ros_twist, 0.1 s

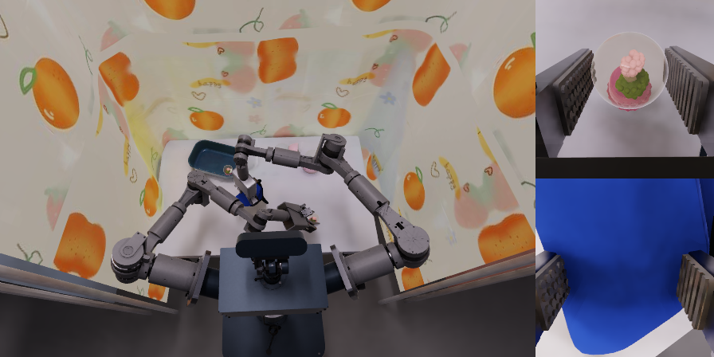R 336 85 125, 0 0 -100, -77 -63 0, 53. L 230 -180 136, 20 -61 -77, -95 -32 1, 44. Camera -178 7 1304, 46 -1 -89, -4 -100 -1

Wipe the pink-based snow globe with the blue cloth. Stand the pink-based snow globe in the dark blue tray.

right_twist: {linear: {x: 0.070, y: -0.049, z: 0.011}, angular: {x: 0.00, y: 0.00, z: 0.00}}
right_gripper: {position: 0.012}
left_twist: {linear: {x: 0.000, y: 0.000, z: 0.000}, angular: {x: 0.00, y: 0.00, z: 0.00}}
left_gripper: {position: 0.000}
